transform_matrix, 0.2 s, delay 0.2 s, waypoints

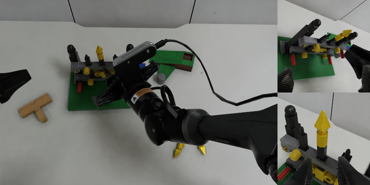R 356 53 170, 78 52 -35, 57 -82 5, 25. L 274 237 250, 71 -55 -44, -16 -73 66, 69. Camera 11 -14 700, 47 0 -89, 1 -100 0
right matrix: 0.256 0.569 0.782 0.356 0.238 -0.821 0.519 0.053 0.937 0.053 -0.345 0.170; gripper: 0.025
left matrix: 0.682 -0.160 0.714 0.274 0.402 -0.733 -0.549 0.237 0.611 0.661 -0.435 0.250; gripper: 0.069

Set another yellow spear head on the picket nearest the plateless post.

right matrix: 0.113 0.804 0.583 0.306 0.676 -0.493 0.548 0.002 0.728 0.333 -0.600 0.150; gripper: 0.024
left matrix: 0.680 -0.149 0.718 0.274 0.409 -0.735 -0.540 0.237 0.609 0.661 -0.439 0.250; gripper: 0.070
